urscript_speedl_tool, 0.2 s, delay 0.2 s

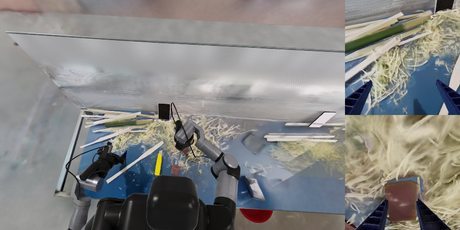R 102 1178 318, 0 100 0, 87 0 49, 44. L -314 1083 285, 26 59 76, 94 1 -34, 103. Camera 1197, 2 90 43, 100 -2 0

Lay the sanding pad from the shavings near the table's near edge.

speedl(in_tool([0.002, 0.008, -0.046, -0.03, 0.01, 0.00]), a=5) # right
rq_move(185) # right
speedl(in_tool([0.000, 0.000, 0.000, 0.00, 0.00, 0.00]), a=5) # left
rq_move(0) # left
